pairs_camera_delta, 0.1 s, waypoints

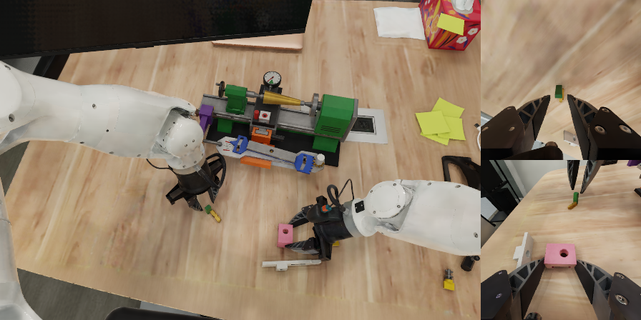R 126 182 793, -71 35 60, 9 -81 58, 47. L -80 105 796, 17 64 75, 77 -56 30, 31. Camera 802, 0 -47 -88

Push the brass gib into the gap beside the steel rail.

R: position x=+0 y=+0 z=+0 rotation rx=+0.6 ry=+0.5 rz=+0.5 grip=-46 | L: position x=+1 y=+9 z=+13 rotation rx=-0.1 ry=+0.0 rz=+0.2 grip=-1
